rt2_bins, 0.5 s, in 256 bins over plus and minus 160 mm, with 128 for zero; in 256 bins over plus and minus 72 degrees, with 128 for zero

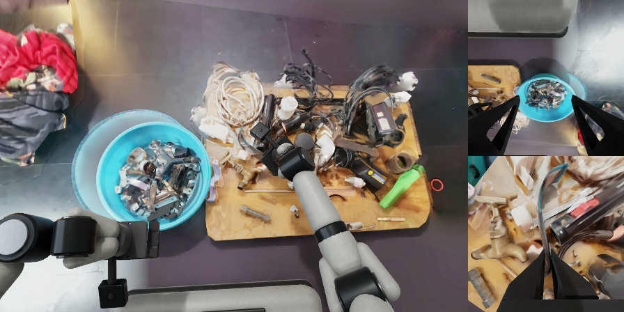R 546 -154 37, 24 23 -94, 69 -72 0, 10. L 302 181 238, 0 -2 -100, -2 100 -2, 89. Camera 262 -2 891, 33 -5 -94, -4 -100 4

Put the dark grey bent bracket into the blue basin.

0 122 148 194 127 127 127 255 128 128 128 128 128 128 2
